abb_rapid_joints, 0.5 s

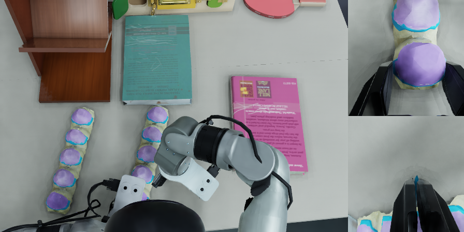R joints -107 -32 101 11 -44 -66 38, 267 -58 32, 12 -13 -98, -77 61 -18, 3. L joints -39 42 -66 -42 -90 22 82, 215 34 12, 62 -18 -76, -28 -96 0, 45. Camera 17 -2 854, 42 -5 -91, -3 -100 5
T_ROB_R: MoveAbsJ [-106.9,-31.7,101.3,11.2,-43.7,-66.0,38.0], vmax, fine, tool0;
T_ROB_R: g_MoveTo 3.3;
T_ROB_L: MoveAbsJ [-39.0,42.0,-66.2,-41.8,-90.5,21.9,82.3], vmax, fine, tool0;
T_ROB_L: g_MoveTo 45.3;

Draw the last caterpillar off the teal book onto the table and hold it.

T_ROB_R: MoveAbsJ [-109.5,-40.8,105.1,5.3,-18.9,-52.2,51.0], vmax, fine, tool0;
T_ROB_R: g_MoveTo 0.0;
T_ROB_L: g_MoveTo 39.6;
